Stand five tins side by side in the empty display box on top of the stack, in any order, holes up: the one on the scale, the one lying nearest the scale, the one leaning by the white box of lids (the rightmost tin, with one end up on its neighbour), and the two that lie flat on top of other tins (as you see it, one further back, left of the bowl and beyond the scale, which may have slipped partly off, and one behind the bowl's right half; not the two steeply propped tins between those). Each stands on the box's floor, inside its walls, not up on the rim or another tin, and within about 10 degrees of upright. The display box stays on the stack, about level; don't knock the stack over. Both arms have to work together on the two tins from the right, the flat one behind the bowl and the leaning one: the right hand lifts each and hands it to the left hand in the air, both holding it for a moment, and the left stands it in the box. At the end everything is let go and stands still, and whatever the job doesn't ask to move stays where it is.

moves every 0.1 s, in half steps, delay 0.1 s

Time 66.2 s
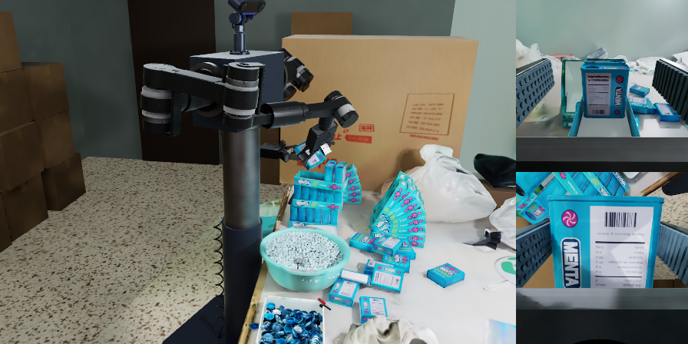C520 R547628643490574567419532452079 L553642686593500463463499407083 E500536

R486484523
R498498504
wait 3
L503492489497504495500
L508474460492516484500
L509452427486532469500
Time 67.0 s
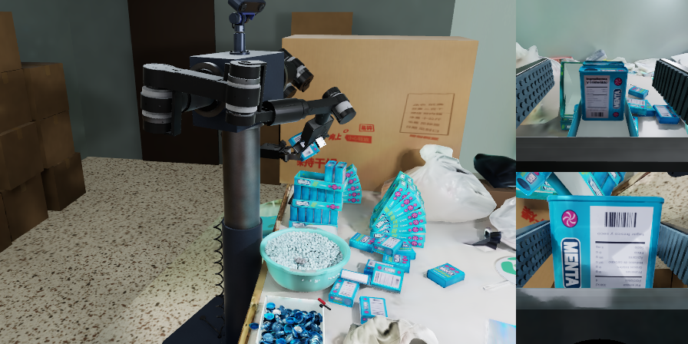C520 R545626645488573568419532451079 L554639683591494459459498409083 E500536

L501434406483544457500
L481426399483552449500
L459430406484554444500
L441444423487554445500
L435464444493548450500
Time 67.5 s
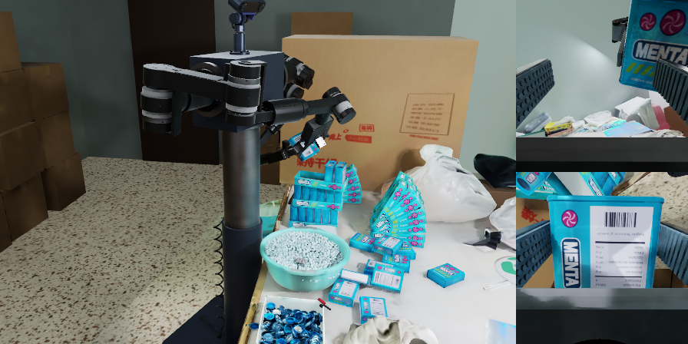C520 R545626646488573568419532451079 L546622658550451429424515437083 E500535

L445482463498536462500
L464492482498522478500
L487498494499508491500
hold
hold
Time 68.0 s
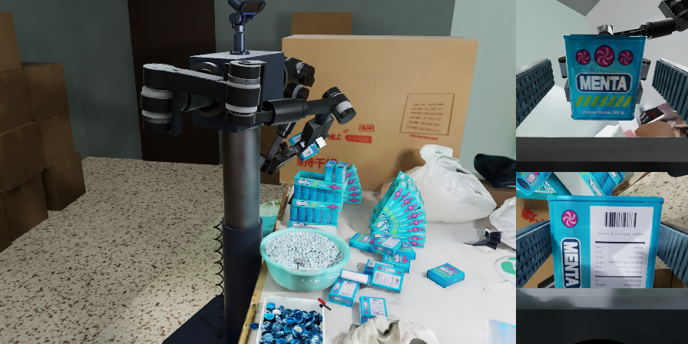C520 R545626645488573568419532451079 L538619653526443422418529451083 E500535

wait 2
L501494495504506495500
L505484485511518487500
L504484484512520486500
L501492495507510493500
hold
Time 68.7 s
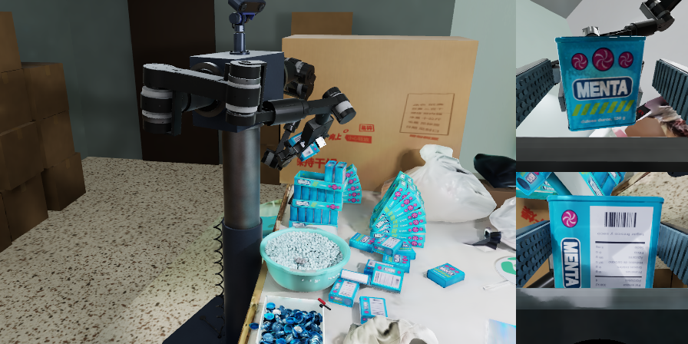C520 R545626646488573568419532451079 L539617651513447416416540462083 E500536

hold
hold
hold
L502492492
L505486481
L501492486
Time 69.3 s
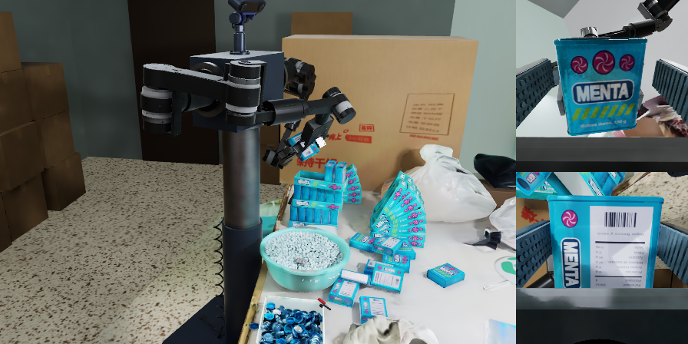C520 R545626646488573568419532451079 L539616649513447416416540462083 E500536

L495498491
L493500493
L496500498
L501498497495496503500
L503498493493490504500
